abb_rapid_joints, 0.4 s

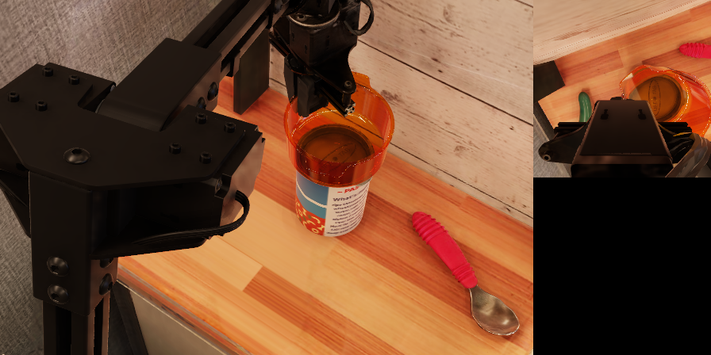R joints 17 20 -3 -2 71 34, 362 105 113, 2 -2 -100, -30 -95 2, 4. Camera 0 -131 611, 46 35 -82, 61 -79 0
MoveAbsJ [16.8,19.9,-3.4,-1.6,71.2,34.0], vmax, fine, tool0;
g_MoveTo 4.2;

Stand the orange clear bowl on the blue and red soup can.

MoveAbsJ [16.4,20.3,-3.3,-1.3,71.7,33.5], vmax, fine, tool0;
g_MoveTo 16.4;
